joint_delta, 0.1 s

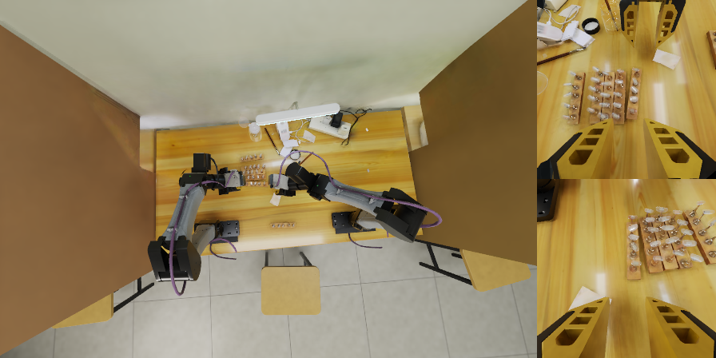R joints 55 93 42 0 -20 -21, 172 31 49, 5 68 -73, 99 -11 -3, 35. L joints -3 74 39 -48 44 83, 199 185 87, 5 -70 -71, -100 -4 -4, 30. Camera 86 73 893, 14 -1 -99, -8 -100 0

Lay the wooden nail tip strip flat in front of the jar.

R508538539516512508499 L504498510461520508501
